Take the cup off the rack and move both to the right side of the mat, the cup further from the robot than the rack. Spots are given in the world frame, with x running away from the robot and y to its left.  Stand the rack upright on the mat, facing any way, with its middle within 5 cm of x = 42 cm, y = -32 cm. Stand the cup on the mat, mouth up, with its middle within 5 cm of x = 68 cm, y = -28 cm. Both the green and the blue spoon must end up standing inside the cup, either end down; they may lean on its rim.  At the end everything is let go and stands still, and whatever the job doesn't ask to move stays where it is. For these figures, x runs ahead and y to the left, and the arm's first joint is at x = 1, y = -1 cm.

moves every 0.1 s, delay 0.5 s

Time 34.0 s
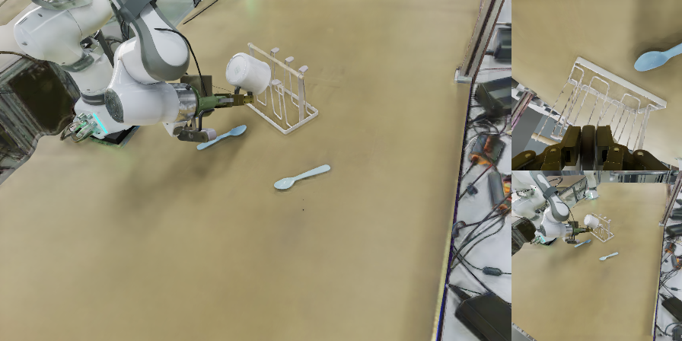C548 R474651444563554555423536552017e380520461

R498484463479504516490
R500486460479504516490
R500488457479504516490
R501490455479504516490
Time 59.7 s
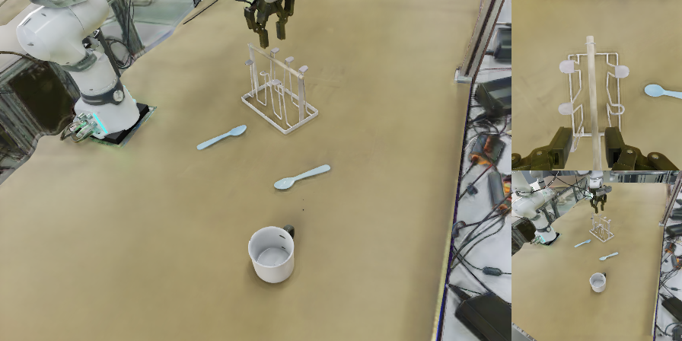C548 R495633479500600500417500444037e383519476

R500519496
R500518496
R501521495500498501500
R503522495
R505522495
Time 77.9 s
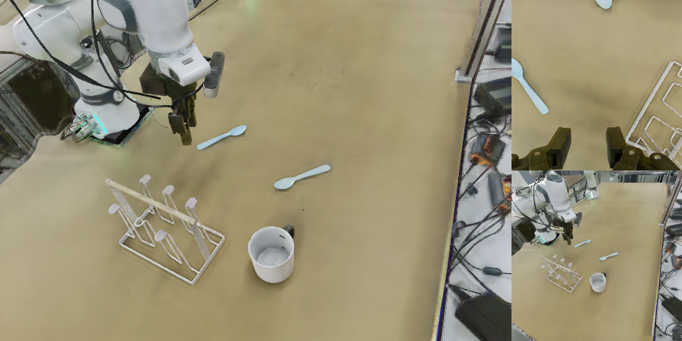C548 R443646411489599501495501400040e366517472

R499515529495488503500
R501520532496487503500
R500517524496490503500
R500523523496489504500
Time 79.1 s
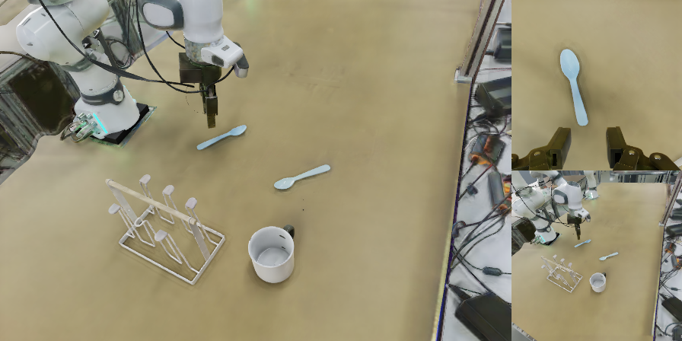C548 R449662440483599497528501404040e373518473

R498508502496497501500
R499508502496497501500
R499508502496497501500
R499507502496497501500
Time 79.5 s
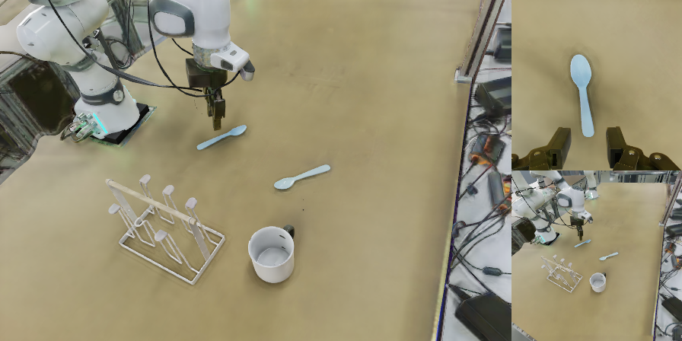C548 R450668443482598496534502406040e379519471

R498505501496498501500
R498502500496499501500
R498500498495499501500
R498499498495499501500
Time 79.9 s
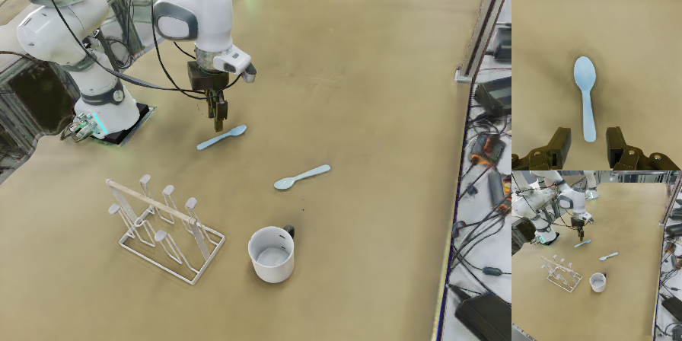C548 R450671445482598496537503407040e381519470

R498499498496499501500
R498499498496500501500
R498499498496500501500
R498499498496500501500
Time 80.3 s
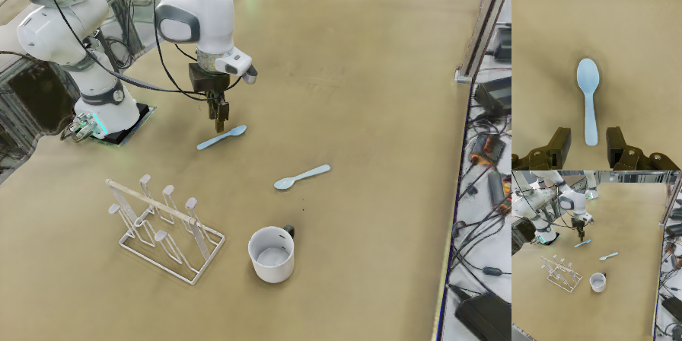C548 R450672446481598496538503408040e382519470

R498499498496500501500
R498499498496500501500
R498499498496500500500
R498499498
R497499498
R497499498
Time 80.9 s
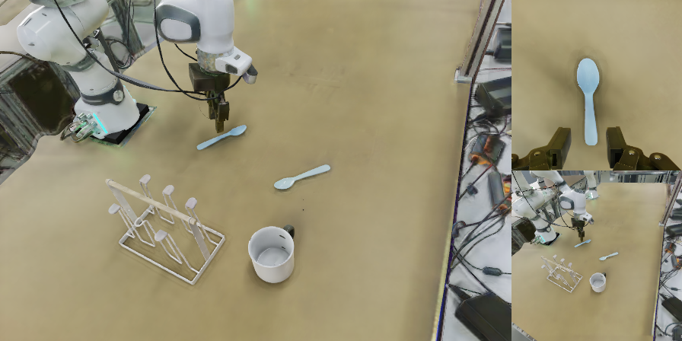C548 R450672445481598495538502408040e382519470

R497499498
R497499498
R497499498
R497499498
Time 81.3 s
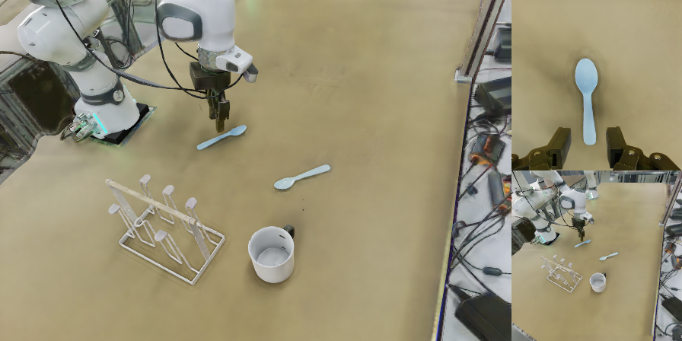C548 R450672445481598492538500408040e382519470

R497499499
R498499499
hold
hold
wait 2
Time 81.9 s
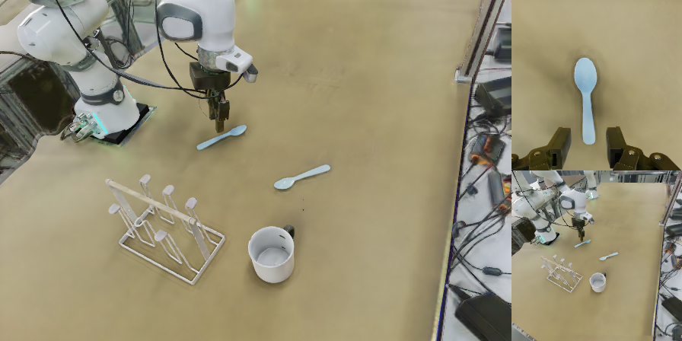C548 R450672445481598491538499408040e382519470

hold
R499507501
R498516501
R497524502
R498529502501499501500
R499530503
R501528502
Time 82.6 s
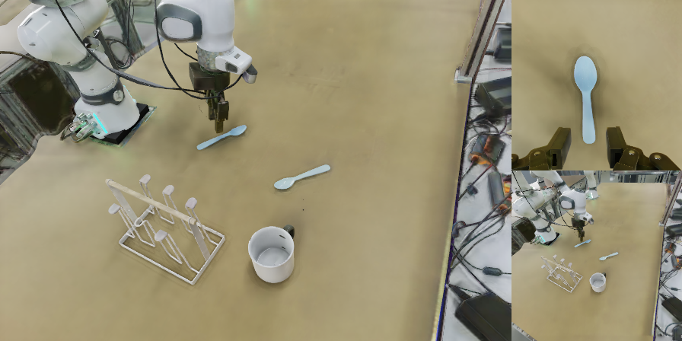C548 R450672445481598491538499408040e383520470

R502524501
R503520501
R504517500
R505513500
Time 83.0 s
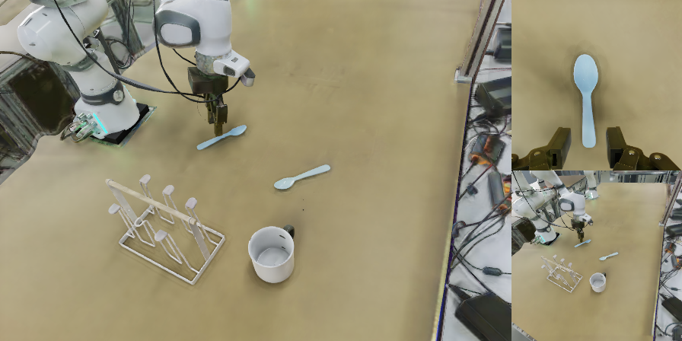C548 R448677445482598490539498408040e385520468

R505513499
R506514499
R506514499
R506512499
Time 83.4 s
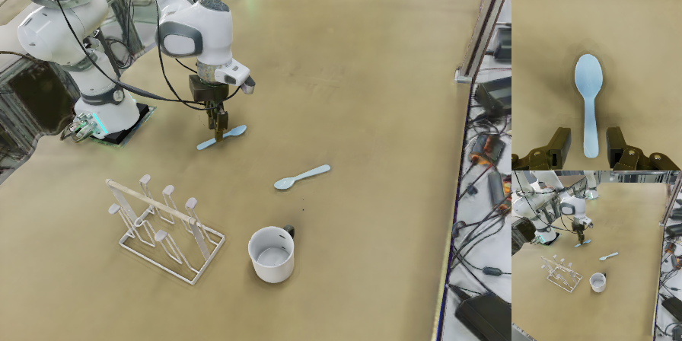C548 R447682446482598491540499408040e390522466

R506510499
R506508499
R507507499
R507506499
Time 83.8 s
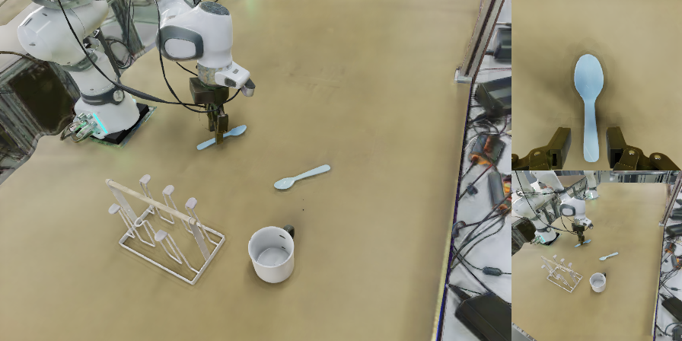C548 R447684446482598490540498408040e391522465

R507506499
R506507499
R506507499
R506507499
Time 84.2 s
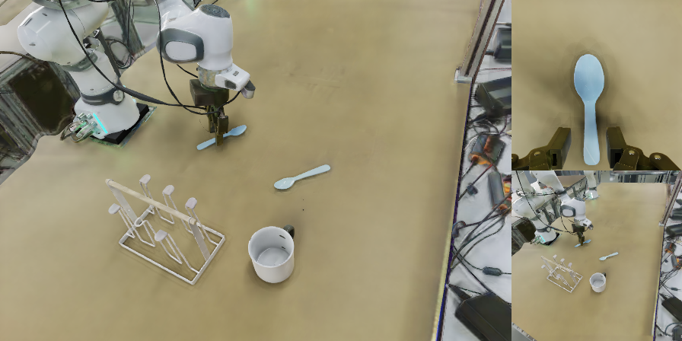C548 R447685446482598491540499408040e393523464

R506507499
R506507499
R505506499
R503505500
R502503500
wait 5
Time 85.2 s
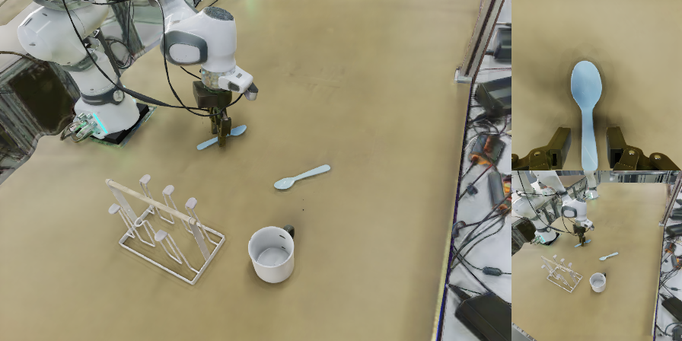C548 R449687446481598491539500408040e395524463

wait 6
R499496500
R499494500
R499494500500500500460
R499495500500500500460
R498495500500500500460
R498495500500500500472
R497496500500500500484
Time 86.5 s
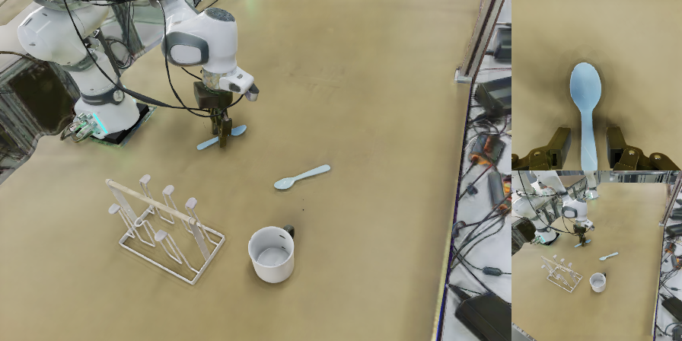C548 R449687446481598491539500408040e395524463

R496497500501500500488
R496497500501500500488
R496497500501500500488
R496497500
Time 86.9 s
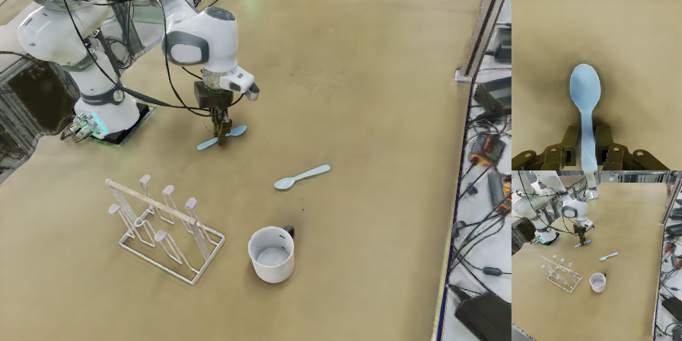C548 R450686446481598491539499408012e395524463

R496497500
R496497500
R496497500
R497487499500500501490
R498477498
R502464487498498504490
R507456478496497505490
R514452461494495509490
R520453450492493511490
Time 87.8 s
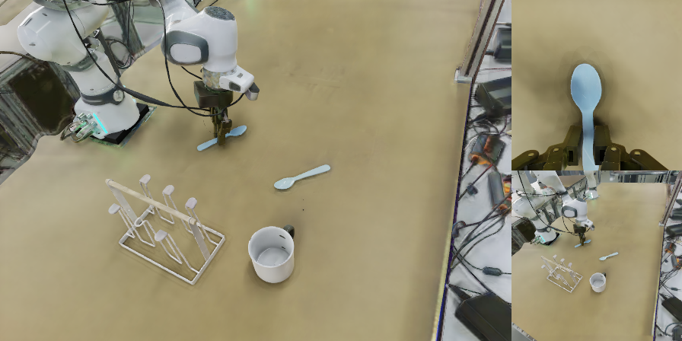C548 R449686445481598491539499408012e393523464

R521463447492493511490
R521473447492493511490
R520481449492493510490
R517492460494495509490
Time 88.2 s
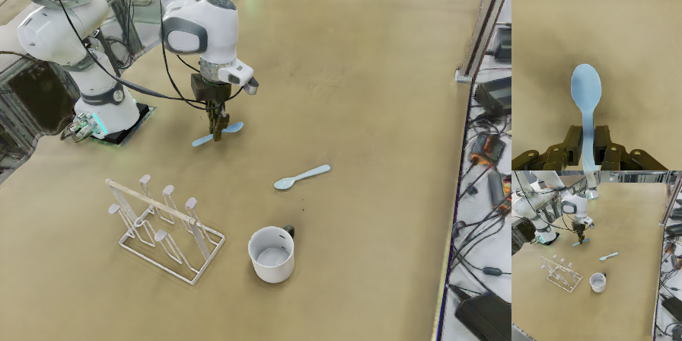C548 R448675439476596487541498409012e388521466

R518495460494495509490
R519496457494494510490
R521493452493493511490
R520496459494494509490
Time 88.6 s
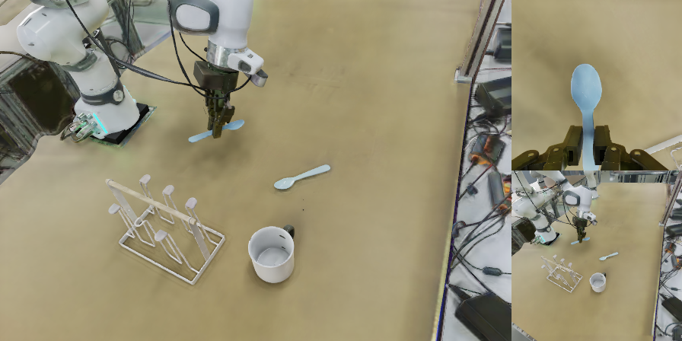C548 R452661425467592478547495412012e386521467

R521496457494495509490
R521495455493494509490
R521493450492494510490
R520496457494495509490
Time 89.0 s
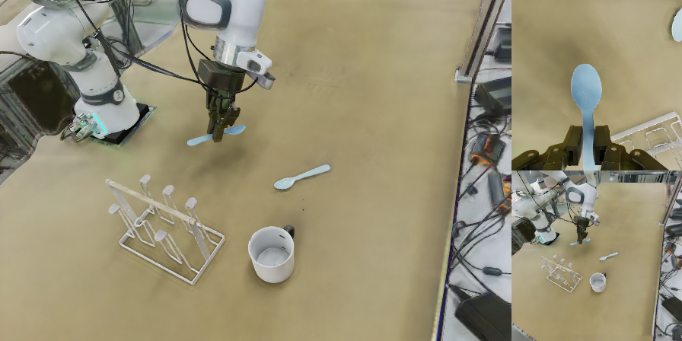C548 R454656415461588471551495414012e390522464

R520497456494495509490
R521496453493494510490
R522495449492493511490
R521498457493494509490
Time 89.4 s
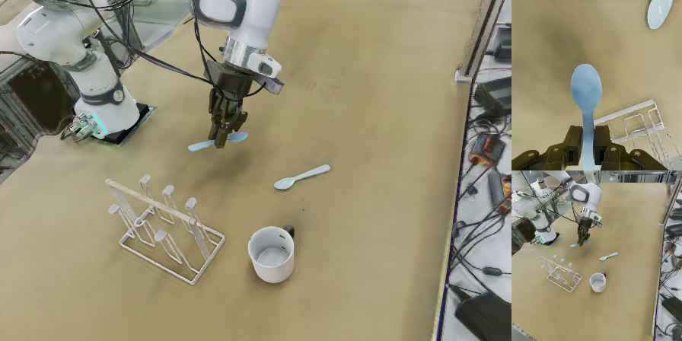C548 R457651404456583465555494417012e394524462

R522499456493495509490
R522498453493494510490
R523496449492494511490
R521499456493495510490
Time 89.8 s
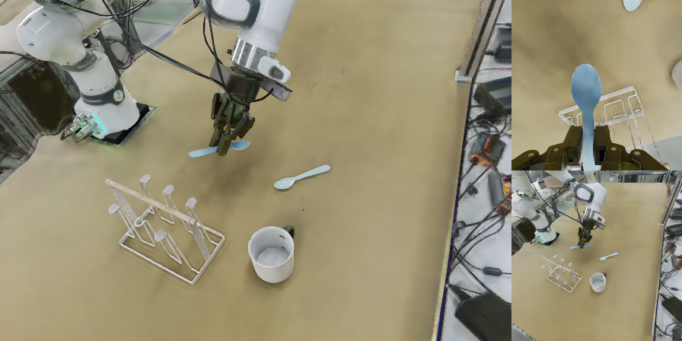C548 R460646393452577458559493419012e399527459

R522501455493494510490
R523501453492494511490
R524499449491493511490
R522501457493494510490
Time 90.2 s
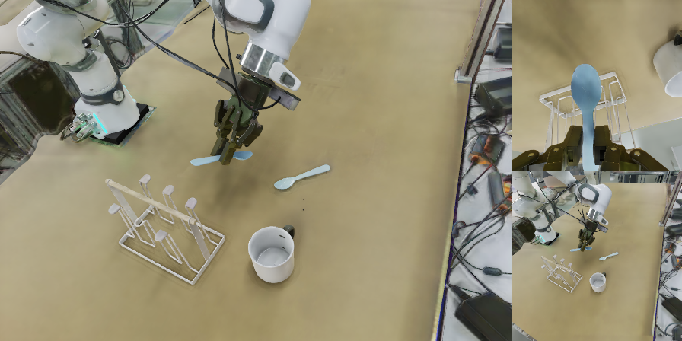C548 R463642382448571452563494422012e404530456

R523503456493494510490
R524503453492494511490
R525502448491493511490
R523504456492495510490
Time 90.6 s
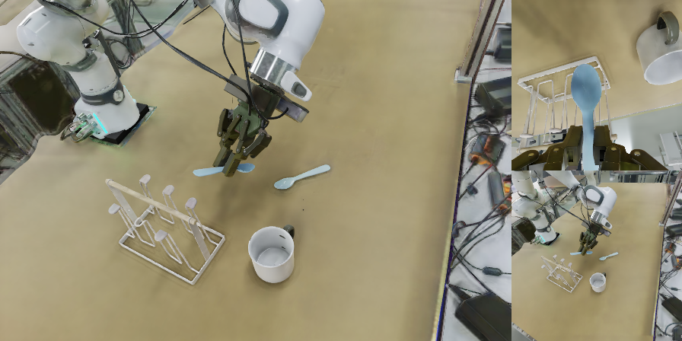C548 R466639370445564446566495425012e410535453

R523508455492494510490
R523510455491494511490
R523511455491494511490
R522512459492494510490
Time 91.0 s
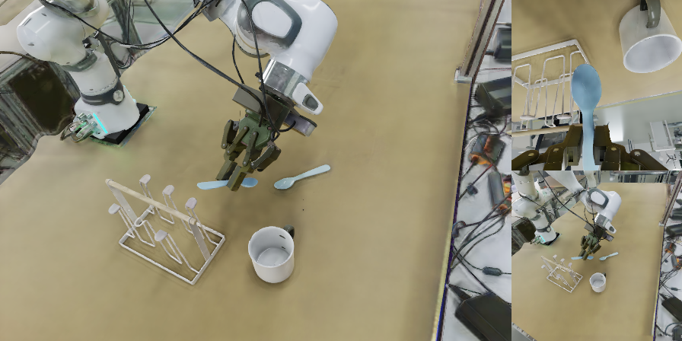C548 R469636359443557441570496429012e415540449

R522514464493495509490
R520514470493495508490
R518513475494496508490
R516513479494496507490
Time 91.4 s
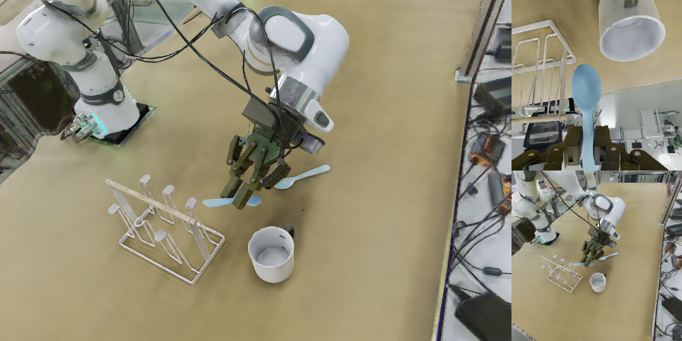C548 R472636347441549436573497432012e420547446

R516512481495496506490
R515511483495496506490
R514510483495496506490
R514510483495496506490
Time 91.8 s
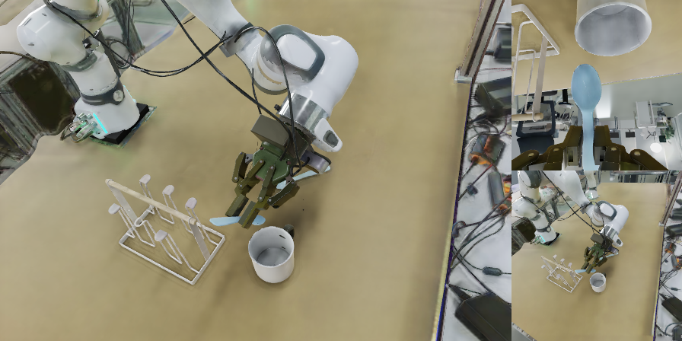C548 R474638339441544432575499433012e424553443

R513511485495496506490
R513510488495496505490
R512510490496497505490
R511508492496497504490
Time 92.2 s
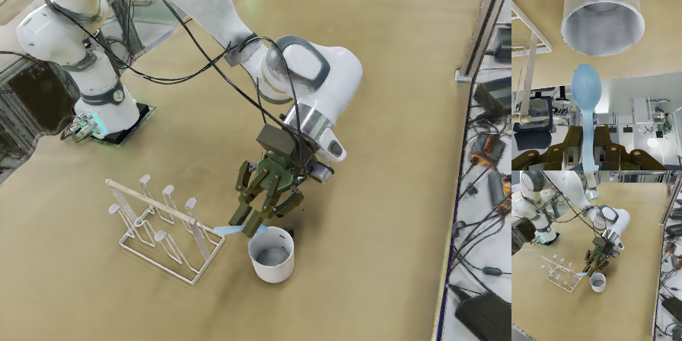C548 R475639336440541431575499434012e426557442

R511508493496497504490
R511508493496497504490
R510508493497497504490
R510508493497497504490
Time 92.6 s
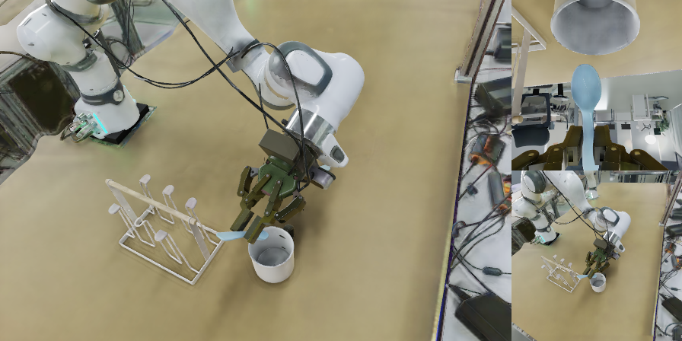C548 R476640334440539430576500435012e427559441

R510508493497497504490
R510509494497497504490
R510509494496497504490
R509509495497497503490
R507508495497498503490
R506507495497498503490
R506506495497498503490
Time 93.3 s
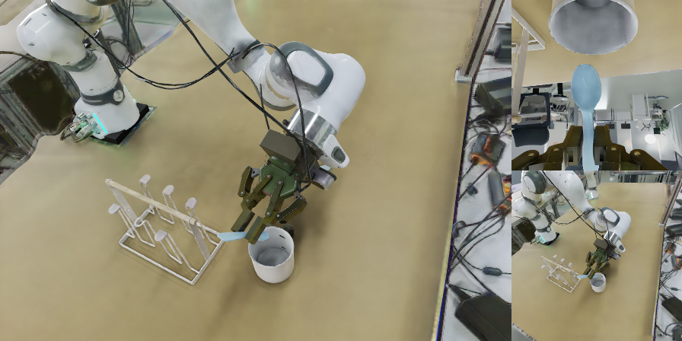C548 R477639334440539430576500435012e428560441

R506507496498498502490
R506507496498498502490
R506507496498498502490
R506507496498498502490
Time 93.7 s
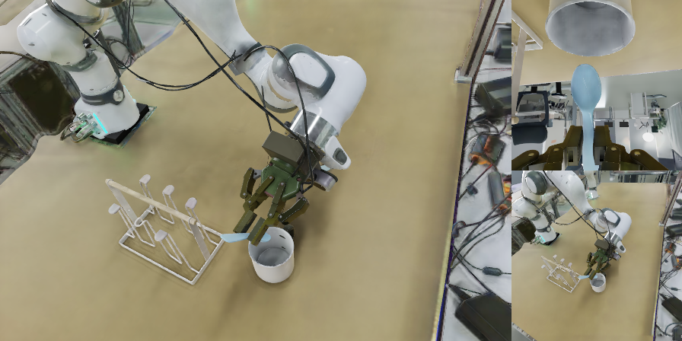C548 R477640333441538429577500436012e429561441

R506507496498498502490
R506507496498498502490
R505507497498498502490
R504506497
R503504498
R502501498
R501500499
R501499499
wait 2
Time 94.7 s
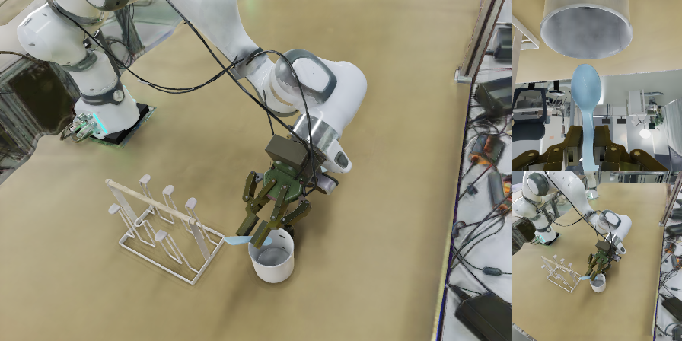C548 R478642333441535428578501437012e429563441

hold
hold
R502511503
R505521506
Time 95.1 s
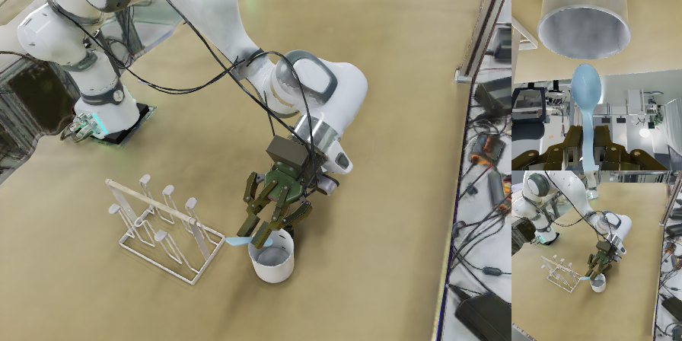C548 R479642332441535427578501437012e430564441

R508534510
R509540511
R509537509
R508533507
R507527505500502498490
R505522505500502497490
R504519505500502497490
R502516505500502497490
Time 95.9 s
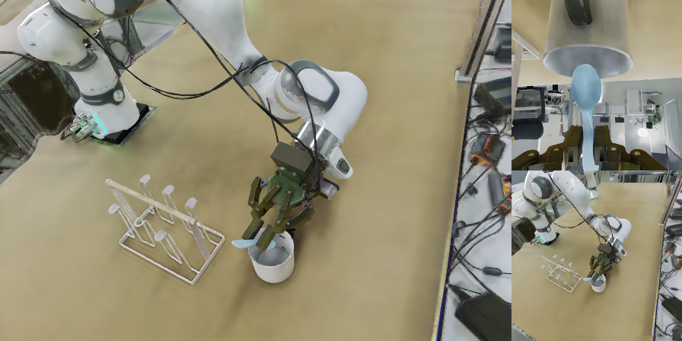C548 R481651335441534427578502438012e432568442

R502514506500502497490
R502514506500502497490
R502514506501503497490
R501514506501503497490
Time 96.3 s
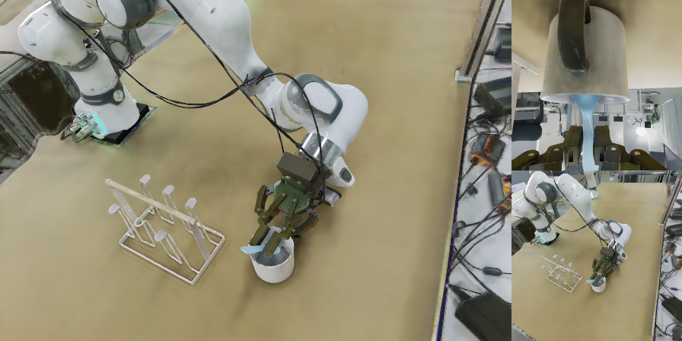C548 R482658336441533426579502439012e434574442

R500513506501503497490
R499511506501503497517
R499509506501503497517
R499507506501503497517
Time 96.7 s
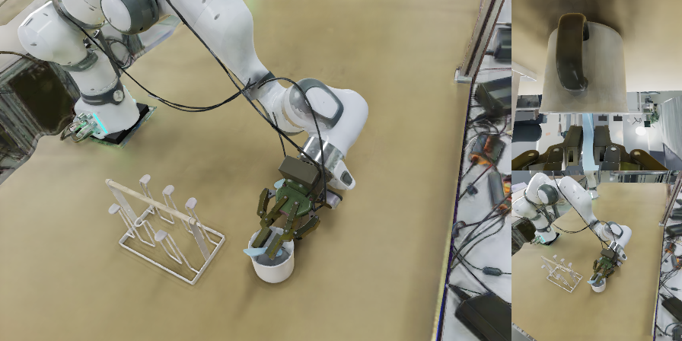C548 R483661337442533426579502439012e435576442

R498505506501503497511
R498505506501503497500
R498505506501503497500
R498505506501503497500
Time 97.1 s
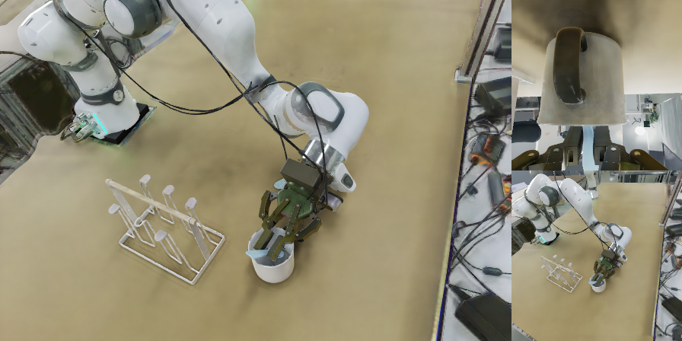C548 R484663337442533426579502439017e436578442

R497505506501503497500
R497506505501503497500
R497505505501503497500
R497505505502503498500
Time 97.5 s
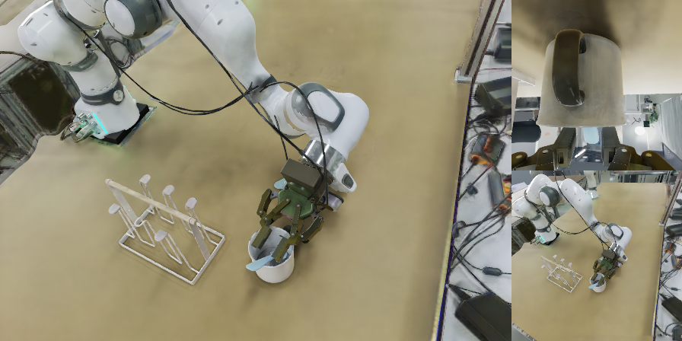C548 R484663337442533425579502439029e436578442

R497505505502503498500
R497505505502503498500
R497505505502503498500
R497506505502503498500
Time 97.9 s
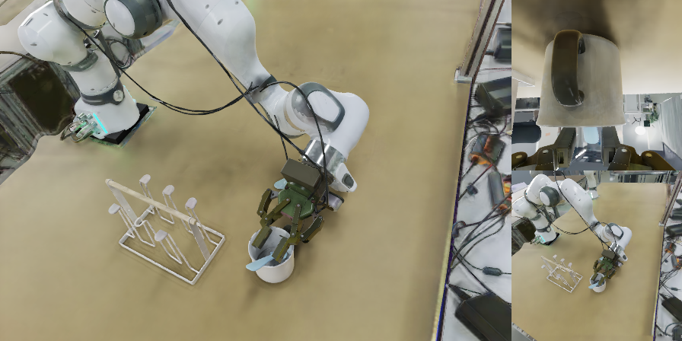C548 R484663337442533425579501439029e436578442

R497506505502503498500
R497505505502503498500
R496505504502503498500
R496505504502503498500
R496505504501503498500
R496505504501503498500
R496505504502503498500
R497504504502502498500
R497504504502502498500
R497504504502502498500
R497504504502502498500
R497504504502502498500
R497503503
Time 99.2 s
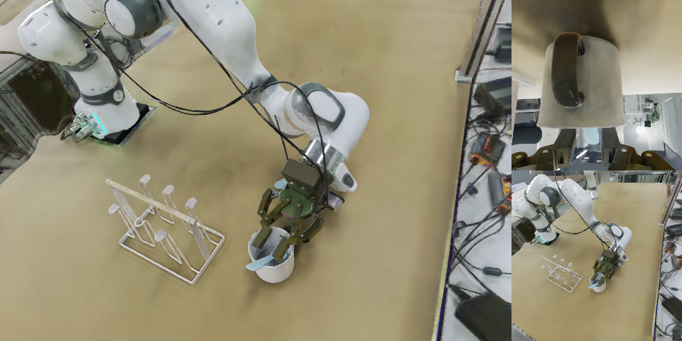C548 R484663337442533426579500438029e436578442

R497502502
R498501501
hold
hold
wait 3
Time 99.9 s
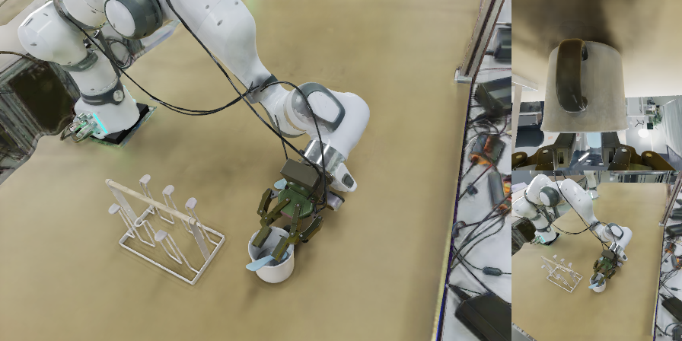C548 R484664338441535427578500437029e436578441

hold
hold
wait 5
R505495508
R511489516
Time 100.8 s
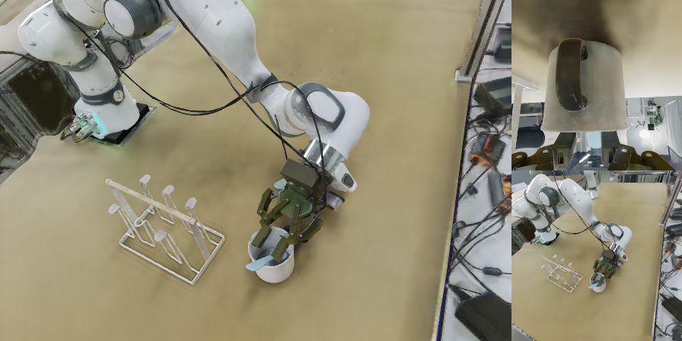C548 R484664338441535427578500437029e436578441

R518483527501501499500
R523479535502503497500
R520482528502502498500
R520486530505504494511
R518491532508505491511
R513494523507505493511
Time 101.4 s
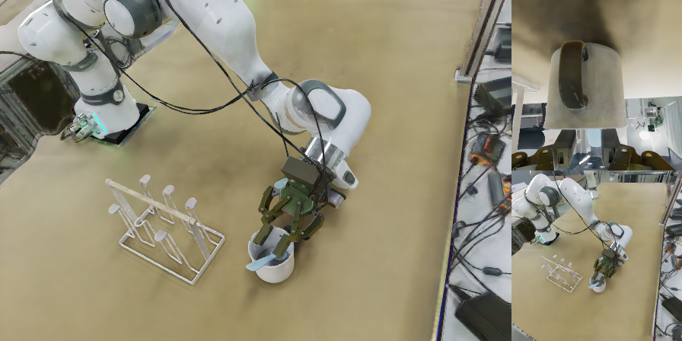C548 R486663341441537428577500437029e436577442

R514494527508506490500
R514498532510508488500
R511500526508506490500
R511500529509507488500
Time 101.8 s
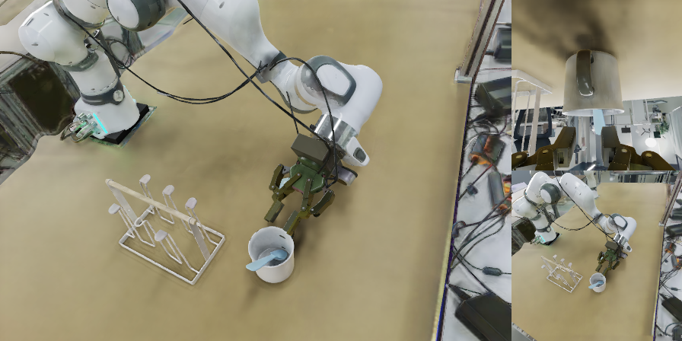C548 R492659352441545432575497433037e436574445

R511503534510509486500
R508503527508507489500
R509504530508507488500
R510507534510508486500
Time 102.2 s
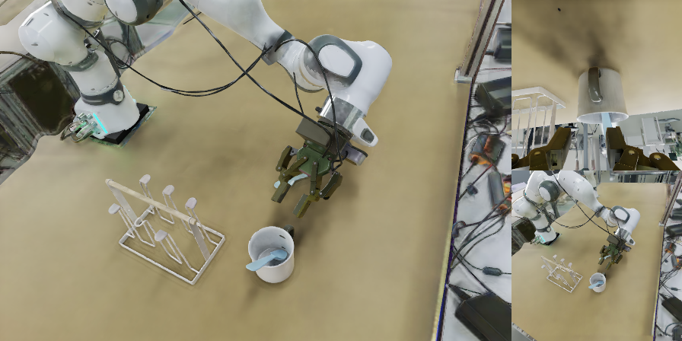C548 R497658361443557441570496429040e435570446

R507508528508506488500
R507509530509507487500
R507511534510508485500
R504510527508507488500
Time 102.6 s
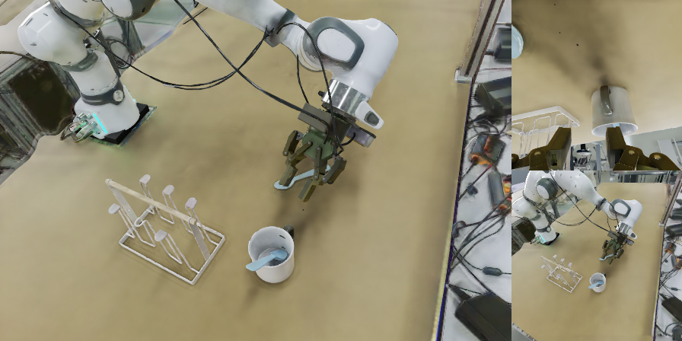C548 R500658371447569452563495423040e433566446

R504510530508507487500
R505513533509508486500
R503512528508507489500
R501513526508506489500
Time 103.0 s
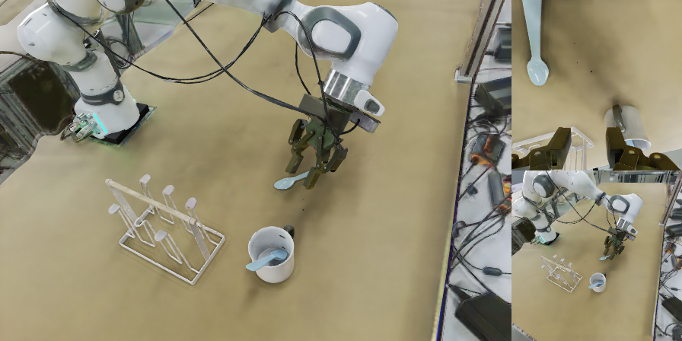C548 R505660381454581464556495418040e431562445

R501514523507506490500
R501514521507506490500
R500513518506505492500
R499511514505504493500
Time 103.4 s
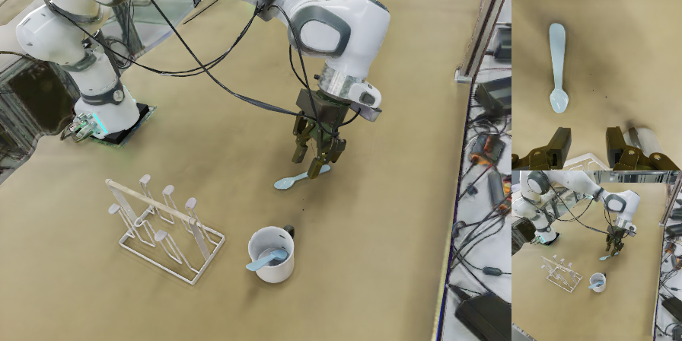C548 R508663391464590475549496413040e427557444

R499510511504504494500
R499509509503503495500
R499508508502503495500
R499508507502503496500
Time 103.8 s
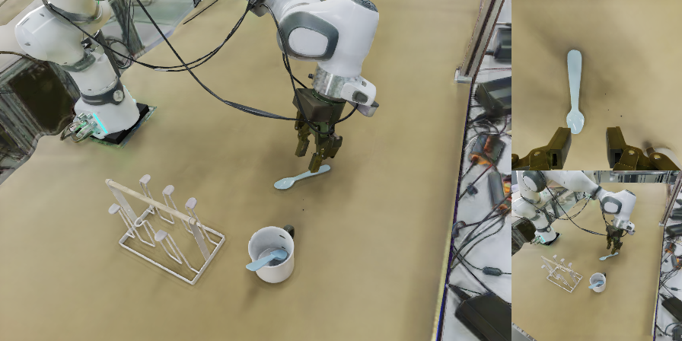C548 R510667398472595484544498410040e424553443

R499508507502503496500
R499507506502502496500
R498505503502502497500
R497503501
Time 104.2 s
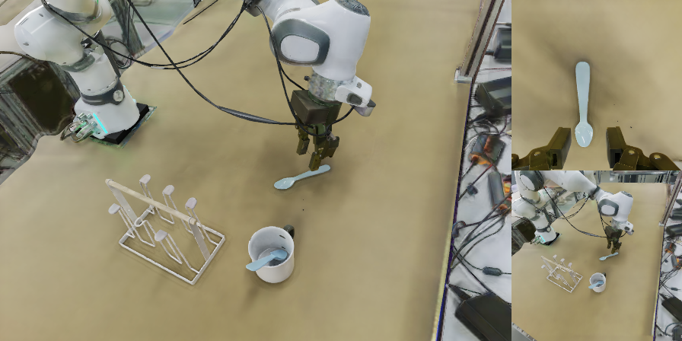C548 R511669401477597489541499409040e422552442

R497501500
R498501499
R498501500
R498502500
